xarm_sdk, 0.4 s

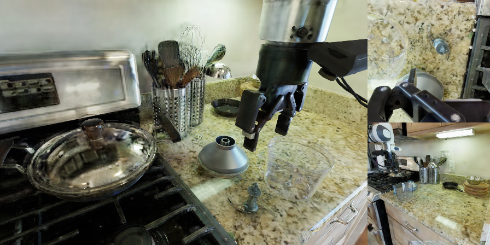R 408 243 175, 0 0 -100, -10 99 0, 88. Camera 211 524 371, 78 -43 -46, -48 -88 1
arm.set_servo_cartesian([407.8, 243.4, 174.6, 179.7, -0.2, -174.0])
arm.set_gripper_position(850)

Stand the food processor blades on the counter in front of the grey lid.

finish()
